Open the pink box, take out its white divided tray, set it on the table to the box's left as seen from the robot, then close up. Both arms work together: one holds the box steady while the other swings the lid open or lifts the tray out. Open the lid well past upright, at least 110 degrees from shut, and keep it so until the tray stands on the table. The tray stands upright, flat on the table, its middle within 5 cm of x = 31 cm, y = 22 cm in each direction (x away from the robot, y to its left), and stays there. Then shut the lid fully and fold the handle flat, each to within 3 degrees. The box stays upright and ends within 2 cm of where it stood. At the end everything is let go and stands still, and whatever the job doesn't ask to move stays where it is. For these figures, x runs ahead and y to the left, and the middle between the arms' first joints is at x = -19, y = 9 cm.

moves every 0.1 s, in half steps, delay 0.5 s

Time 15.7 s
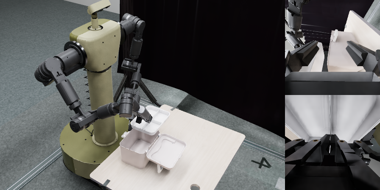C534 R509784608531581550415500552002e430757580 L481801621490495401490599496069e488789776

R570564575500510500498 L514494541
R566574568500512500498 L504500511
R556584551499512498498e503498526
R545596543500512500498e500500516
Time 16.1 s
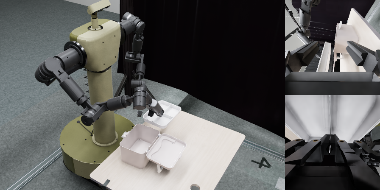C534 R527789627533581549418500557002e437754594 L495797648493493401492599493069e492785800

R530586524500510500498
R519568517502508499498
R508548507
R504528502
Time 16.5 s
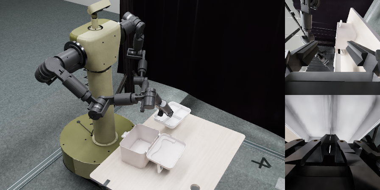C534 R541805641537581545423500564002e441752604 L497796653493493401492599493069e495782807

R501520502
R501518502e499498487
R500510500e498498485
hold
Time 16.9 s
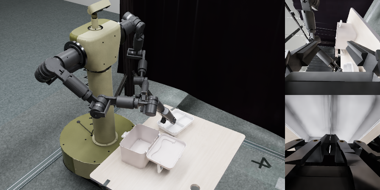C534 R546821644540581543427500568002e441753607 L497796653493493401492599493069e495782807

hold
hold
hold
R500500500500500500540
